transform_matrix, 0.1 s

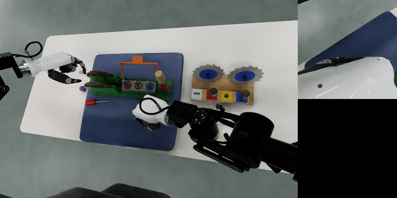R 273 18 162, -48 44 -76, 57 81 11, 0, tips -37 136 215, -32 151 203, -40 120 159, -60 125 150, -80 130 142. L 414 252 212, -24 -67 -70, 95 -32 -2, 24, tips 36 125 222, 32 166 208, 41 123 159, 61 128 151, 82 135 145. Camera 228 -136 745, 22 23 -95, 14 -97 -20
right matrix: -0.663 0.572 -0.483 0.273 0.382 0.813 0.439 0.018 0.644 0.107 -0.758 0.162; gripper: 0.000; thumb: -0.037 0.136 0.215; index: -0.032 0.151 0.203; middle: -0.040 0.120 0.159; ring: -0.060 0.125 0.150; little: -0.080 0.130 0.142
left matrix: 0.210 0.947 -0.243 0.414 0.667 -0.321 -0.672 0.252 -0.714 -0.021 -0.699 0.212; gripper: 0.024; thumb: 0.036 0.125 0.222; index: 0.032 0.166 0.208; middle: 0.041 0.123 0.159; ring: 0.061 0.128 0.151; little: 0.082 0.135 0.145

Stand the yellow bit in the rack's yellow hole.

right thumb: -0.036 0.135 0.216
left matrix: 0.253 0.933 -0.258 0.417 0.670 -0.361 -0.649 0.237 -0.698 -0.008 -0.716 0.219; gripper: 0.031
